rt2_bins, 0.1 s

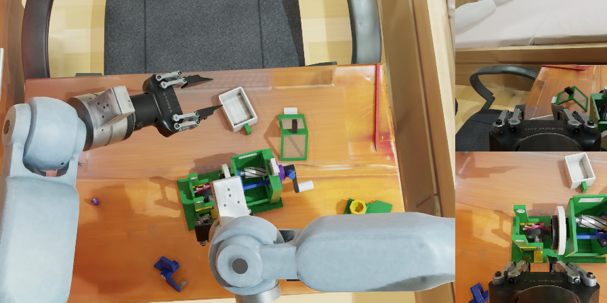R 332 5 42, 36 13 -92, 20 -98 -6, 26. L 505 1 157, 38 -74 -55, -92 -31 -23, 43. Camera 102 -2 1099, 31 -2 -95, -5 -100 0

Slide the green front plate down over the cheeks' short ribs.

0 126 127 134 128 128 128 191 128 128 128 128 128 128 148
